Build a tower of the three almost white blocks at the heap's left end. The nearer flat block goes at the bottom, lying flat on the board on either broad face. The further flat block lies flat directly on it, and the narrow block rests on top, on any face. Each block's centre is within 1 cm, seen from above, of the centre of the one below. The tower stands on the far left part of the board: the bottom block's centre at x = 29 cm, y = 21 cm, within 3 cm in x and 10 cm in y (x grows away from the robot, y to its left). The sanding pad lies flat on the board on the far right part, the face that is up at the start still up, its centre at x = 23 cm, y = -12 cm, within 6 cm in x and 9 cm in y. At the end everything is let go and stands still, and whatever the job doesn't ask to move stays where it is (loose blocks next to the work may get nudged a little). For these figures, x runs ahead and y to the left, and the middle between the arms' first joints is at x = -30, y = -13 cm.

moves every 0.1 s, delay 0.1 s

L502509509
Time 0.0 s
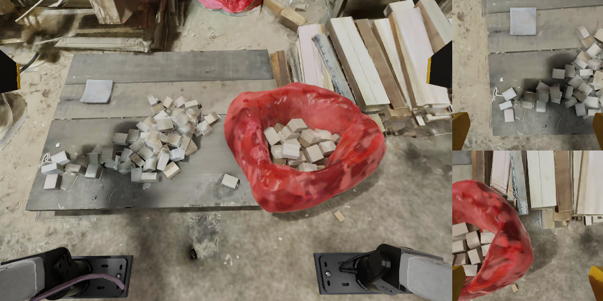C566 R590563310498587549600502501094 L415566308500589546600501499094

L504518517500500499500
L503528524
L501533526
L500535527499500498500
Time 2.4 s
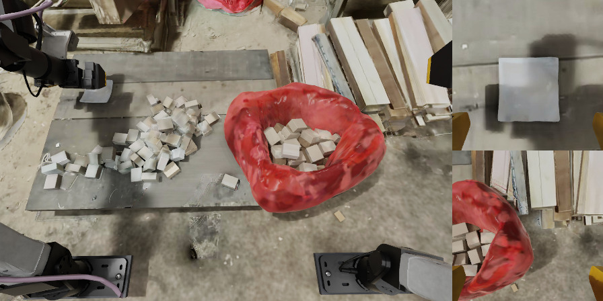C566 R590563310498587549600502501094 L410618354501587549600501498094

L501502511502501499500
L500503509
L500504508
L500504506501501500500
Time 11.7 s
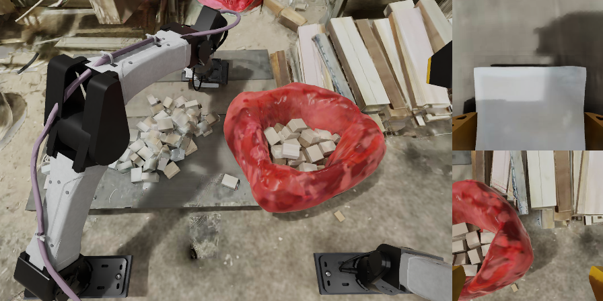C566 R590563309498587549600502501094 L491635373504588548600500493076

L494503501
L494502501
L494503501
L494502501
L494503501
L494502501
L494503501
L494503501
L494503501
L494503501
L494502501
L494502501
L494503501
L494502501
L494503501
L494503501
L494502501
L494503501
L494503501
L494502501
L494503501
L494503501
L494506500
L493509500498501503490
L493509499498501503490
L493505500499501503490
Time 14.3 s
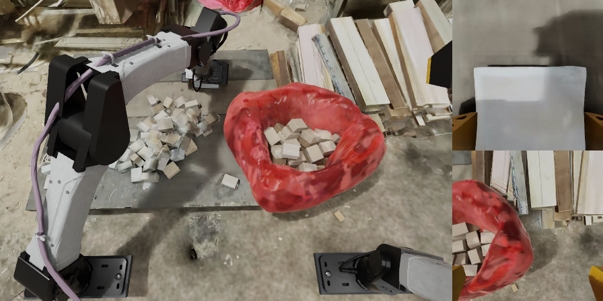C566 R590563309498587549600502501094 L491636373504588548600499493076

L493505500499500503519
L493505500499500503519
L493505500499500503512
L493505500
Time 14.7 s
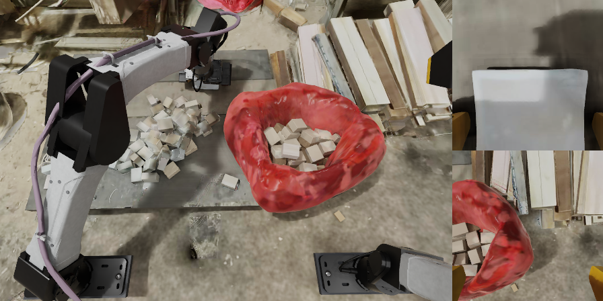C566 R590563309498587549600502501094 L491636373504588548600500492093

L493505500
L493505500
L497484493500500502500
L501462487501499501500
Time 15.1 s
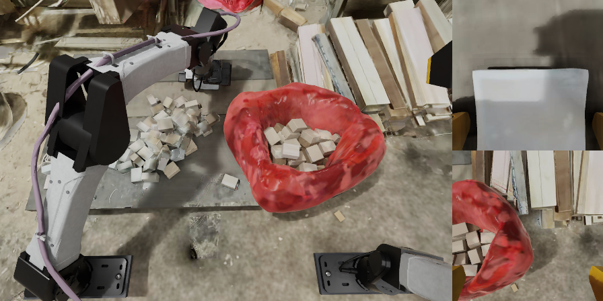C566 R590563309498587549600502501094 L491636373504588548600500492093

L495447478503498501500
L490432473506497500500
L480421473508496499495
L488427484509496497495
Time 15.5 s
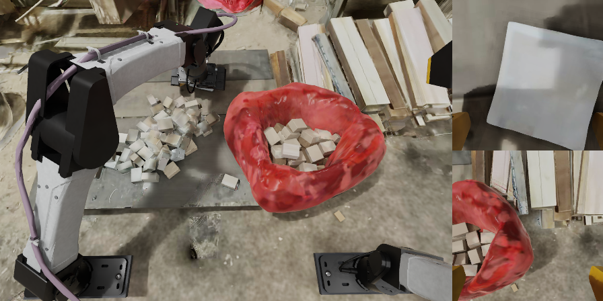C566 R590563309498587549600502501094 L485631364498591542600505493092

L482428485509495496500
L480443478506497496500
L477450470504499496500
L480451473505500495500
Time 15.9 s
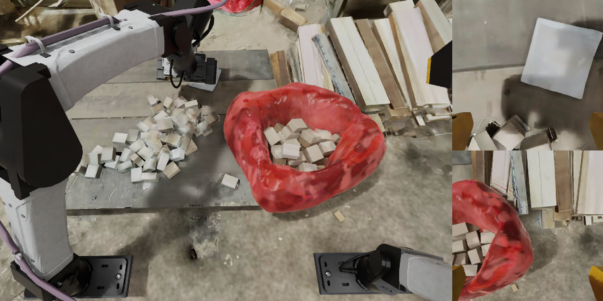C566 R590563309498587549600502501094 L479618357497590544600506495089

L479454473507500494492
L477459473508500494492
L478464477508500494500
L476470477507501495500
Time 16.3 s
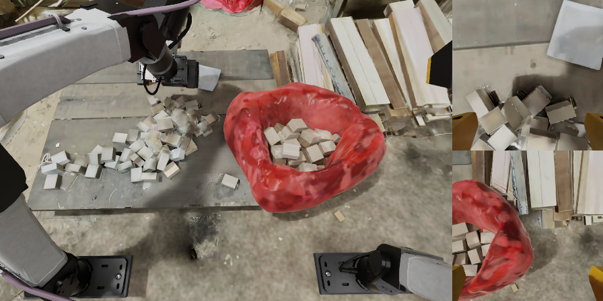C566 R590563309498587549600502501094 L470611348498589545600504498081

L475476475506501496500
L474480473505501496500
L474481474506501496492
L473481474506501496492
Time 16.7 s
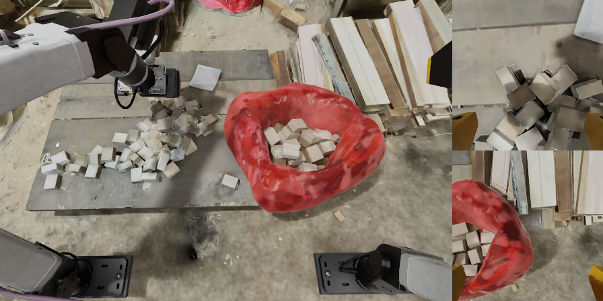C566 R590563309498587549600502501094 L460610340497589545600503500079

L474482474506501497500
L474482474506501497500
L474484474506501497500
L474485475506501497500
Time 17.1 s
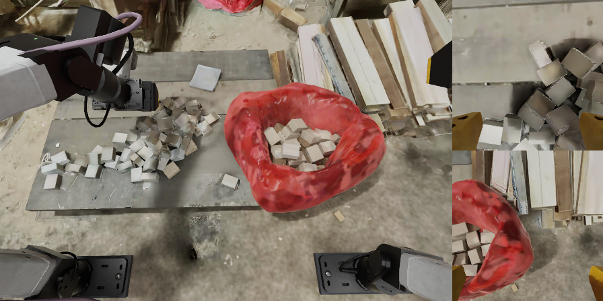C566 R590563309498587549600502501094 L448611331496589545600503502074

L474486475506502497492
L474487474506502497492
L476488475506502497500
L477489475506503498500
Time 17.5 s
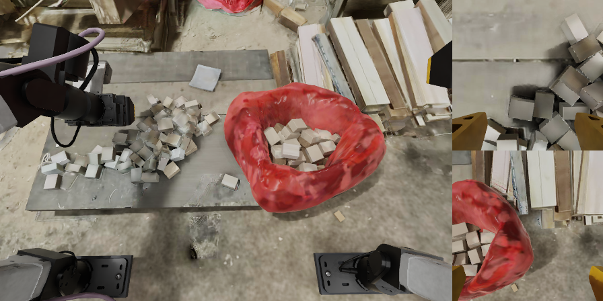C566 R590563309498587549600502501094 L437611322495589545600503505066

L477491474504503498500
L477493472503503498500
L486492480503503498500
L486493480504504499492
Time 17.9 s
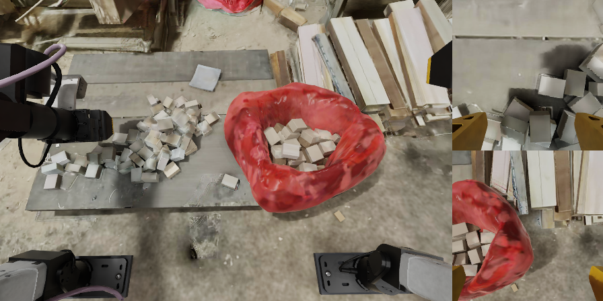C566 R590563309498587549600502501094 L427612313495590544600502507066

L482493478505503499492
L478494474505503499500
L477493475505503499500
L477494475505504499500
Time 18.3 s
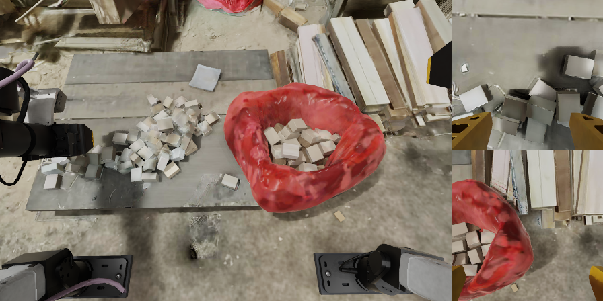C566 R590563309498587549600502501094 L418612305494590543600502509059

L479495476505505499500
L479495476505506500492
L479495476505507500492
L481495479505507500500
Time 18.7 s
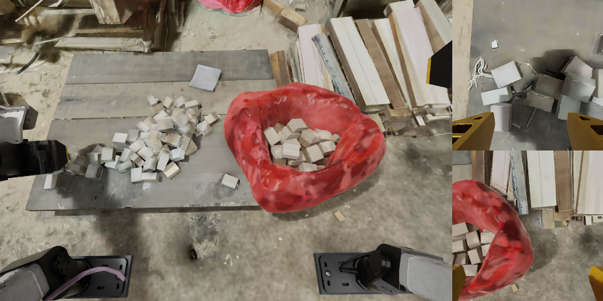C566 R590563309498587549600502501094 L407613296493591542599501513053

L484502485505507500500
L488507491505508500500
L492508495504508499500
L498509501505507500500
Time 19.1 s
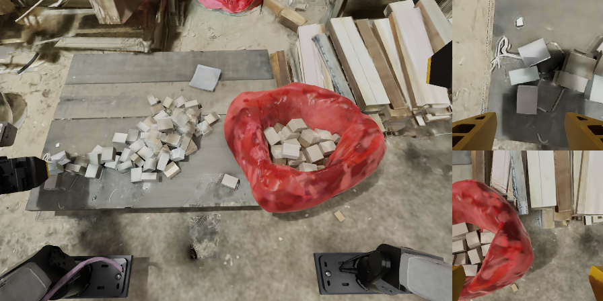C566 R590563309498587549600502501094 L399616289494591541599500513051

L502509504505506500500
L505509503505505500500
L504506503505503500500
L504504503505503500500
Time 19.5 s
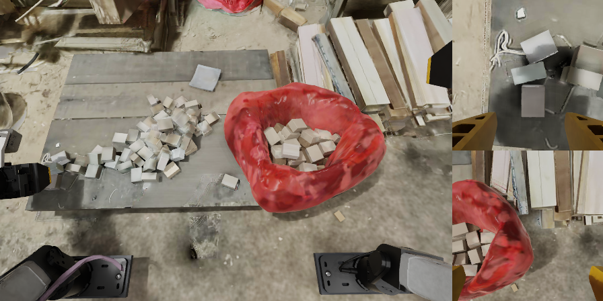C566 R590563309498587549600502501094 L397621288496591541600500510051

L504503504505502500500
L504503504504502500500
L504501504504502500500
L504501505504502500500
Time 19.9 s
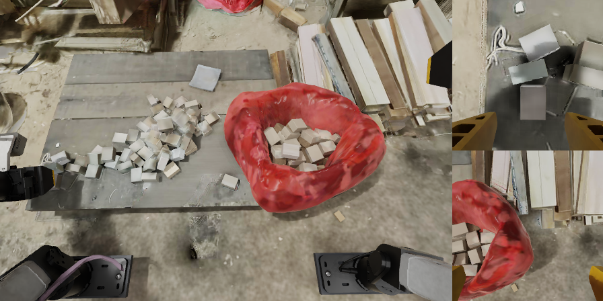C566 R590563309498587549600502501094 L398624288497591541600500509051

L504501505505502500500
L504500504505502500500
L504498504505502500500
L504496505505502500500
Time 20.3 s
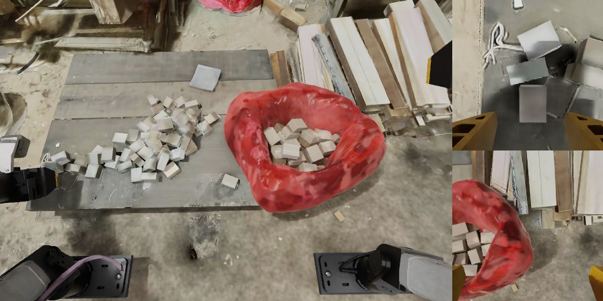C566 R590563309498587549600502501094 L398626288497591541600499509051

L503495505505502501500
L503495505505502500500
L504495505504502500500
L503494505505502500500
L503494505505502501500
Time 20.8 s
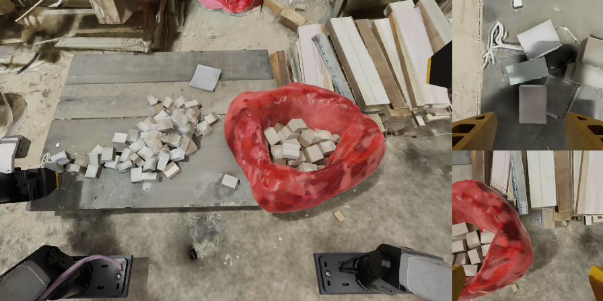C566 R590563309498587549600502501094 L398626288497591541600499509051

L503494505505502501500
L503494505505502501500
L503494505505502501500
L503494505505502501500
L503494505504502501500
L503495504503501500500
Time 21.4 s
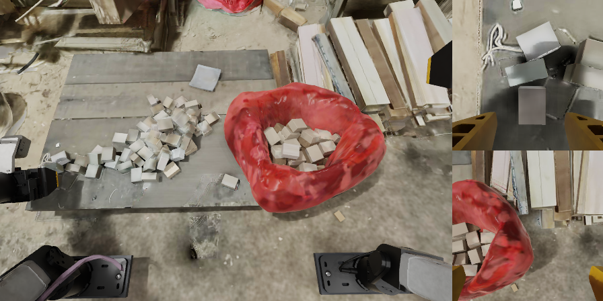C566 R590563309498587549600502501094 L398626288497590543600500509051

L502497502
L501497502
L501497502
L501497502
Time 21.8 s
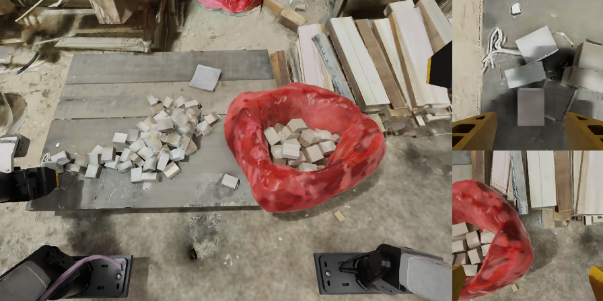C566 R590563309498587549600502501094 L398625289497590544600499508051

L501497501
L501497501
L501497502
L501498501
L501498501
L501498501
L501498501
L502505503
L503512504
L504513503
L504515500498499499500
L502515499497499499500
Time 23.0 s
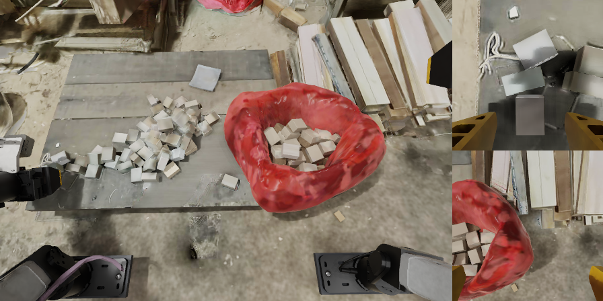C566 R590563309498587549600502501094 L398628290496589546600501507051

L501516498497498499500
L500514498497498499500
L501512498498499499500
L500512498
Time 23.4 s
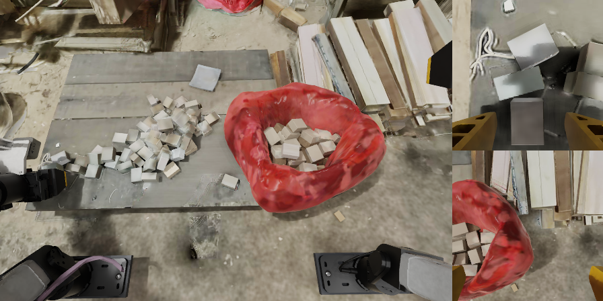C566 R590563309498587549600502501094 L399631290497589546600500507051

L499512498
L499512497
L499508497
L500506497
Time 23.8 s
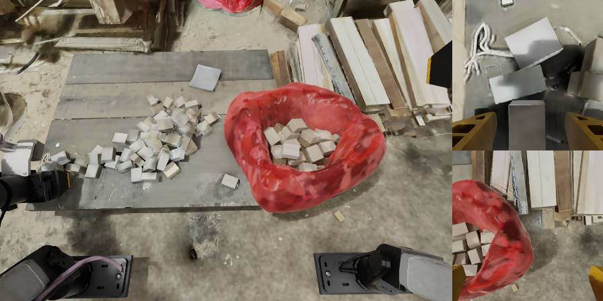C566 R590563309498587549600502501094 L399634290497589546600500507051

L499504498
L499504498
L499503498
L499503498
L499503498
L499503498
L499503498
L499503499
L500502499
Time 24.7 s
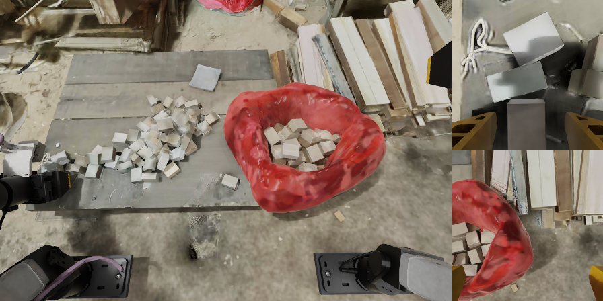C566 R590563309498587549600502501094 L399635290497589545600500507051

hold
hold
hold
L499501500500500500462
L499500500500500500462
